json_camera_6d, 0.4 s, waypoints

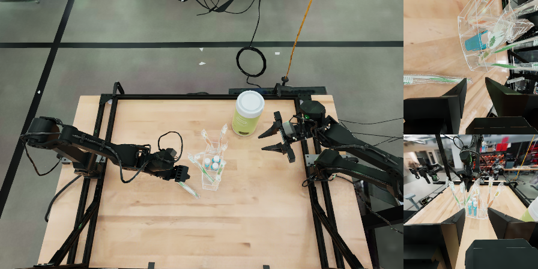R 217 28 896, -93 28 22, -17 -89 42, 39. L -67 157 953, 68 33 65, 69 1 -73, 32. Camera 1035, -2 -42 -91
{"right": {"position": [0.217, 0.028, 0.896], "rotation": [-0.316, -0.354, -0.880, -0.167, -0.893, 0.419], "gripper": 0.039}, "left": {"position": [-0.067, 0.157, 0.953], "rotation": [0.246, -0.943, 0.224, 0.687, 0.007, -0.726], "gripper": 0.032}}

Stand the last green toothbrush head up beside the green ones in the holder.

{"right": {"position": [0.217, 0.028, 0.897], "rotation": [-0.317, -0.356, -0.879, -0.166, -0.892, 0.421], "gripper": 0.039}, "left": {"position": [-0.094, 0.148, 0.967], "rotation": [-0.210, -0.759, 0.617, 0.863, -0.440, -0.247], "gripper": 0.034}}
